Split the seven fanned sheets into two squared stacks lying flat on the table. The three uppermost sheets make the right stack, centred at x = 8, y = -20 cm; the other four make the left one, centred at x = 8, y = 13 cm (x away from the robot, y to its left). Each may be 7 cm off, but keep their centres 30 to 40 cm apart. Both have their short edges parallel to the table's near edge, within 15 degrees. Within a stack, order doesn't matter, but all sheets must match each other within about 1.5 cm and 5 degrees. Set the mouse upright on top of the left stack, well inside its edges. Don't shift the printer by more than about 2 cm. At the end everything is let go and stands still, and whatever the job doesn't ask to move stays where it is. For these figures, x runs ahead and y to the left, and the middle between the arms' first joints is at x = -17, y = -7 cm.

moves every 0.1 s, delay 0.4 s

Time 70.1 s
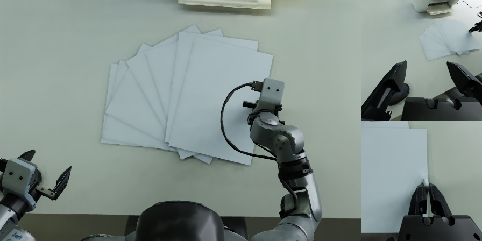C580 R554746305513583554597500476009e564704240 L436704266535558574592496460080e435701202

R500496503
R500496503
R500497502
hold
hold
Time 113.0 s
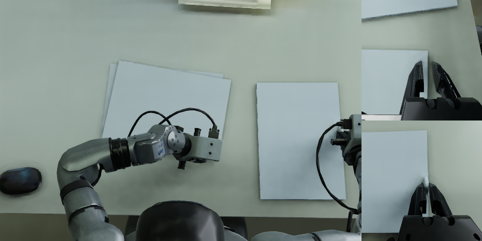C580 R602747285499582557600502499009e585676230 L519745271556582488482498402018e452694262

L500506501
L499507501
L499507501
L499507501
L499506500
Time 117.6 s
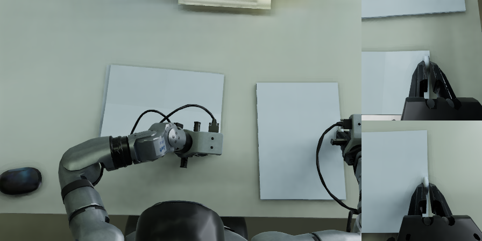C580 R602747285499582557600502499009e585676230 L519743274557582493490498400009e453694262

hold
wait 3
L500502500500500500517
L499505500500500500517
L499506499500500500513
L499508498
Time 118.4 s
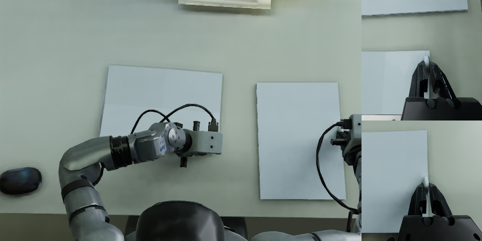C580 R602747285499582557600502499009e585676230 L519743274556583494491499400009e453694262

L498508498
L499507498
L499507498
L499507498
L499507498
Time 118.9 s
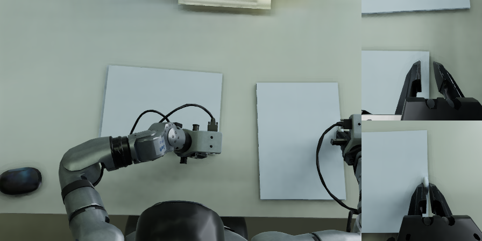C580 R602747285499582557600502499009e585676230 L519745275556583494492499400024e453694262

L499507497
L499507497
L499507497
L499507497
L499507497
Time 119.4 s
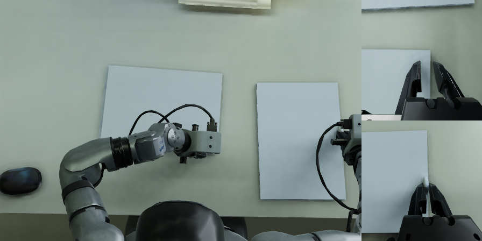C580 R602747285499582557600502499009e585676230 L518747275556583495492499400024e453695261

L499507497
L499506497
L498505496
L498505496
L498504496
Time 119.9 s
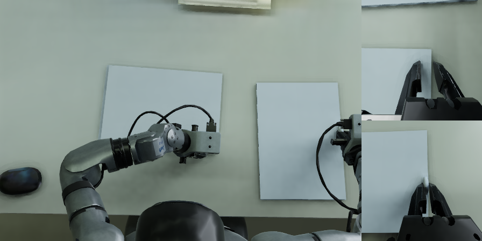C580 R602747285499582557600502499009e585676230 L518748275557582495492499400024e453696261

L498504496
L498504496
L498504496
L498503497
L498503497
L498503497499500501476
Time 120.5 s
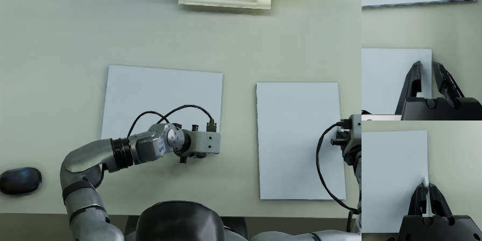C580 R602747285499582557600502499009e585676230 L519749275557582495492500400024e453696261

L498503497499500501476
L498503499499499501487
L497503499499499501492
L497503499499499501492
L497503499499500501492
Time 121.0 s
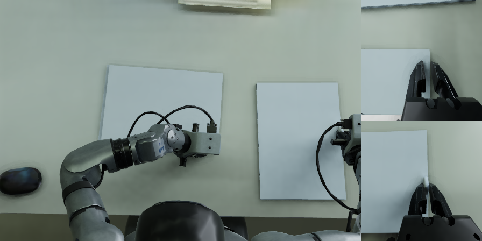C580 R602747285499582557600502499009e585676230 L519749275557582494491499400011e453696261

L497492499
L497482500
L497484500
L503487501
L505492501
L504493502
L503495502
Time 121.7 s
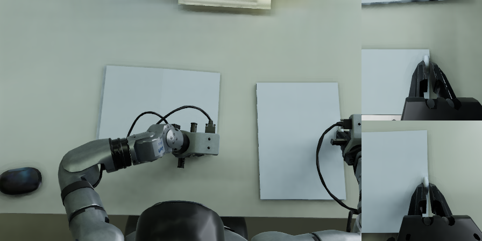C580 R602747285499582557600502499009e585676230 L517747274555583494491498400009e452695261

L502497501
L501498501
hold
hold
hold
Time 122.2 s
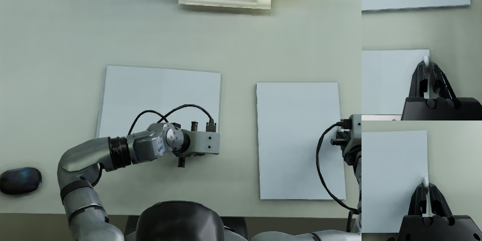C580 R602747285499582557600502499009e585676230 L518745275556583494491498400009e452694262

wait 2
L501500504501497500492e501501500
L502499516501489499492e503501501
L502499533502479498492e505502501
L498500547502470498492e507502502
L493499555501463498492e509502502
L486501554499460499492e510502502
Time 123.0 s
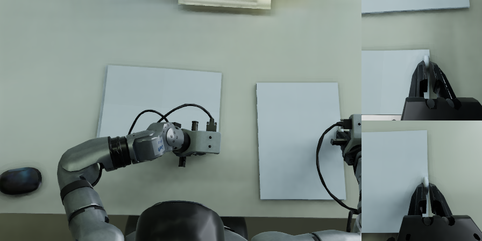C580 R602747285499582557600502499009e585676230 L518744275557582495493499400009e452694262

L482502549498461501492e510502502
L478504539496465502492e509502502
L479505528496472503492e507501502
L484504517496481502492e504500501
L491503507498490502492e502500501
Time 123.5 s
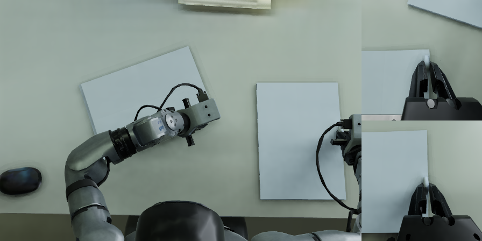C580 R602747285499582557600502499009e585676230 L517744295555580524539501408009e456695263

L496501502499496501492
hold
hold
hold
hold
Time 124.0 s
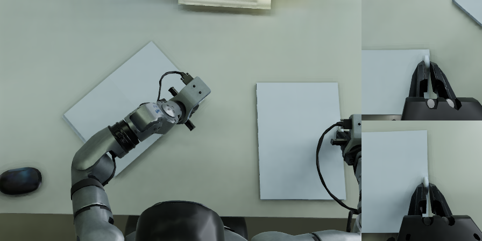C580 R602747285499582557600502499009e585676230 L511745305543583536566499425009e458696263

L498500502500499501492e500500500
L494500506501494499492e498502498
L488500511502487498492e496505495
L481499515502480496492e493508492
L473500517502474497492e492510490
L465500517502469497492e491511489
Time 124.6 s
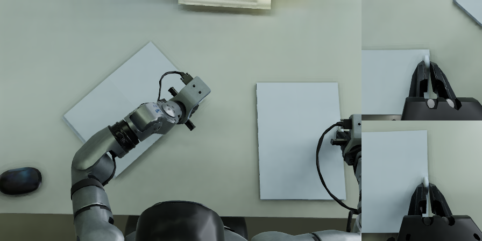C580 R602747285499582557600502499009e585676230 L511745305542583537567499426009e458696263

L459500515501467498492e490511488
L454501511500467499492e490510487
L455502506498468500492e491509488
L457504500497472501492e492508489
L466504498497478500492e494506491
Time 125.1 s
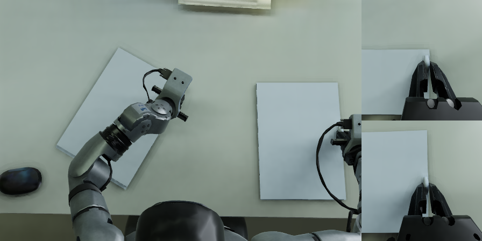C580 R602747285499582557600502499009e585676230 L500746312528581552589499454009e455699259

L476504497498485501492e495504493
L489502498499493500492e498502497
L496501498
L499502498
L500502497
